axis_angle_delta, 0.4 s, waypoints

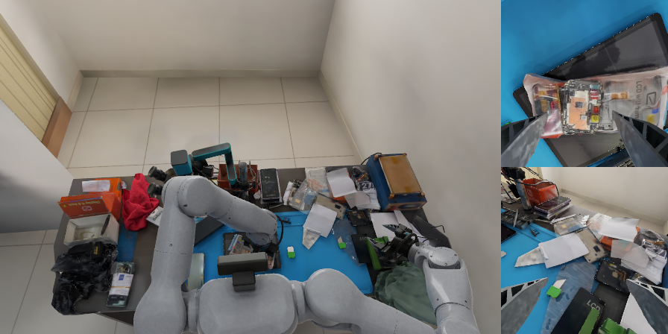R 257 -504 164, 72 40 -58, 50 -87 2, 82. L 263 -65 69, 0 0 -100, 47 88 0, 66. Camera -127 -9 1244, 56 -4 -83, -8 -100 -1

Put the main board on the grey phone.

left position: -0.1 0.0 -2.4; rotation: 0.54 0.81 0.21 0.1; gripper: 6.6
